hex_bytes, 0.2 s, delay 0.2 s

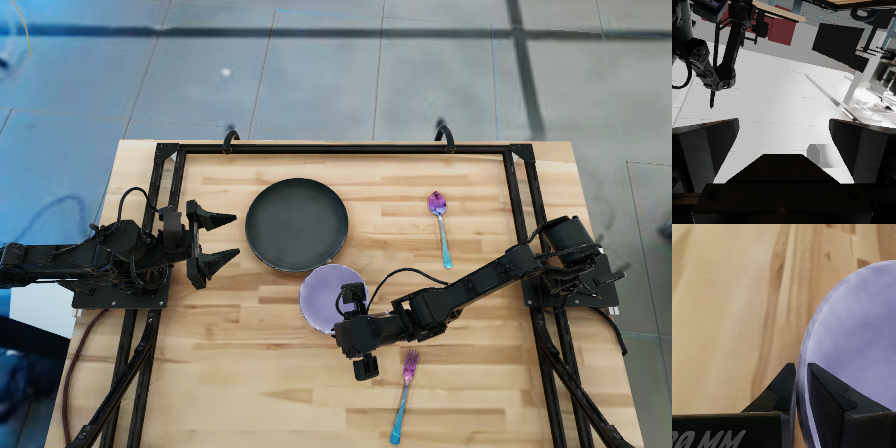R 5 958 174, -70 72 5, -13 -20 97, 7. L -200 813 336, 97 -5 23, -21 26 94, 80. Camera 1030, 0 91 40, 100 0 0

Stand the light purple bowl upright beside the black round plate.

7B78277FB78C7E286EFFF800800800800800800000
